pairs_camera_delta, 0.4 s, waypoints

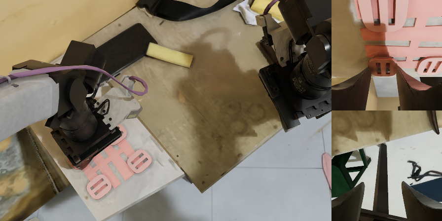R 226 11 643, 2 25 97, 92 -38 8, 56. L -167 87 738, 8 42 90, 61 70 -38, 37. Camera 708, -9 -41 -91

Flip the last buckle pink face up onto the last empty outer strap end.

R: rotation rx=+0.1 ry=+0.0 rz=+0.0 grip=-1 | L: position x=-1 y=+1 z=+0 rotation rx=-0.1 ry=-0.1 rz=-0.3 grip=+13
